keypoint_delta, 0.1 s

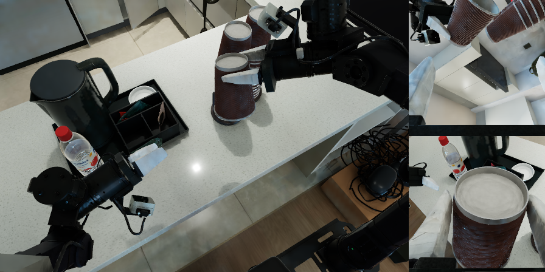R 56 389 373, -91 38 17, 27 22 94, 65. L -94 478 242, 78 -7 62, -35 77 54, 92. Camera 736, 0 87 50, 100 0 0

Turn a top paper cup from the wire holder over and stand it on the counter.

R492526498507506481498518470 L519498522506494494512520481
